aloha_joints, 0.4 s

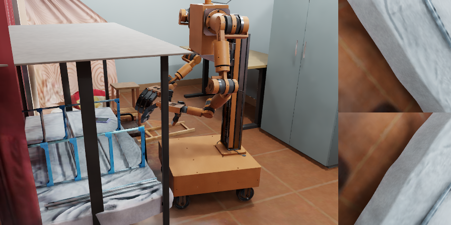R joints 94 -81 -114 -55 -31 -48 24, 346 -79 183, 0 0 -100, -100 6 0, 114, tips -129 -30 147, -226 -162 111, -204 -195 107, -175 -220 96. L joints -92 -67 -9 70 118 -64 45, 333 168 182, -1 0 -100, 96 29 -1, 121, tips -131 38 143, -217 178 106, -192 209 104, -162 233 93. Torso joints 599. Base. Camera 700 2074 964, -19 -92 -34, -98 20 0
[-1.603, -1.175, -0.163, 1.217, 2.065, -1.116, 0.790, 1.00, -0.131, 0.038, 0.143, -0.217, 0.178, 0.106, -0.192, 0.209, 0.104, -0.162, 0.233, 0.093, 1.648, -1.414, -1.998, -0.969, -0.534, -0.836, 0.426, 1.00, -0.129, -0.030, 0.147, -0.226, -0.162, 0.111, -0.204, -0.195, 0.107, -0.175, -0.220, 0.096, 0.599, 0.000, 0.000, 0.000]

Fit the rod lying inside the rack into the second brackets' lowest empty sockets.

[-1.603, -1.175, -0.163, 1.217, 2.064, -1.116, 0.790, 1.00, -0.131, 0.038, 0.143, -0.216, 0.178, 0.107, -0.192, 0.209, 0.105, -0.161, 0.233, 0.093, 1.648, -1.414, -1.998, -0.969, -0.534, -0.836, 0.426, 1.00, -0.129, -0.030, 0.147, -0.226, -0.162, 0.111, -0.204, -0.195, 0.108, -0.175, -0.220, 0.096, 0.599, 0.016, -0.010, -0.005]
